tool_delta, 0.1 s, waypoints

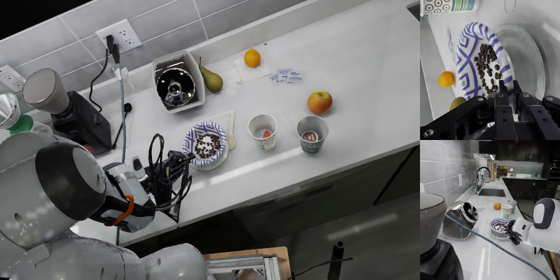R -295 871 423, 64 49 59, -35 87 -34, 10. Camera 925, -23 85 47, 97 26 0

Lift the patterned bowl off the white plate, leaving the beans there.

R498513509501499501499
